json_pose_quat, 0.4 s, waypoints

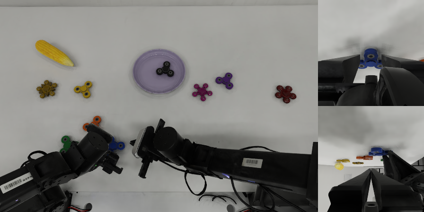R 165 79 58, 29 79 -54, -94 35 0, 0. L 147 164 16, 39 -22 -90, 49 87 0, 40. Camera 4 -6 700, 41 1 -91, 0 -100 -1
{"right": {"position": [0.165, 0.079, 0.058], "rotation": [0.393, -0.503, 0.720, 0.273], "gripper": 0.000}, "left": {"position": [0.147, 0.164, 0.016], "rotation": [0.221, 0.248, 0.941, -0.060], "gripper": 0.040}}

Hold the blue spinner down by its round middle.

{"right": {"position": [0.165, 0.114, 0.049], "rotation": [0.393, -0.504, 0.719, 0.274]}, "left": {"position": [0.148, 0.173, 0.048], "rotation": [0.213, 0.362, 0.903, -0.087], "gripper": 0.042}}
